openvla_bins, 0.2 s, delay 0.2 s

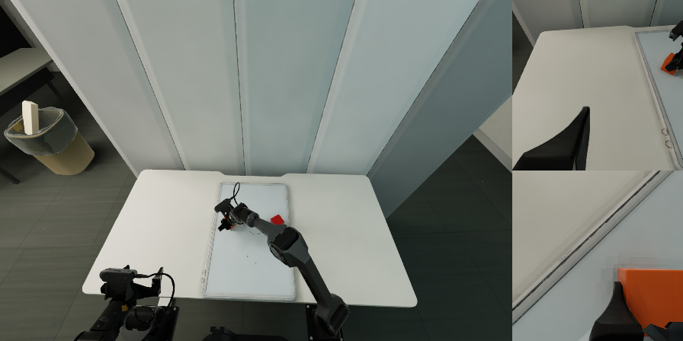R -130 251 1037, -28 37 88, 72 -53 45, 50. L -357 319 662, -1 -29 96, 100 8 4, 100. Camera 1000, 0 -65 -76

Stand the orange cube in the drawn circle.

150 125 122 128 128 127 114 128 128 128 128 128 128 255
